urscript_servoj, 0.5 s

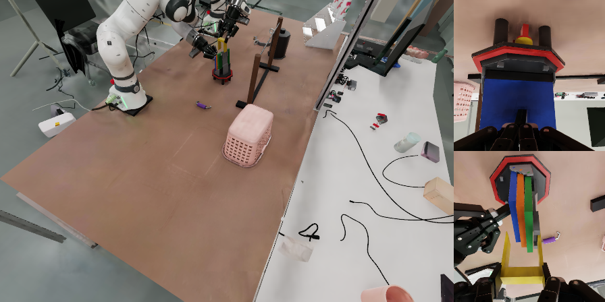R joints 49 50 27 -52 -29 58 -3, 322 -39 261, -10 -64 -76, 95 -28 11, 52. L joints -62 34 -23 -116 92 106 36, 298 -37 133, 90 -2 -43, 2 100 0, 0. Camera 861 -1149 871, -22 54 -81, 89 44 6
servoj([0.8524, 0.8807, 0.4685, -0.9035, -0.5034, 1.0193, -0.0509]) # right
rq_move(106) # right
servoj([-1.0754, 0.5982, -0.4013, -2.0243, 1.6118, 1.8461, 0.6222]) # left
rq_move(254) # left

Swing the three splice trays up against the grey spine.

servoj([0.8370, 0.8905, 0.4642, -0.9625, -0.5008, 1.0837, -0.0368]) # right
rq_move(222) # right
rq_move(255) # left
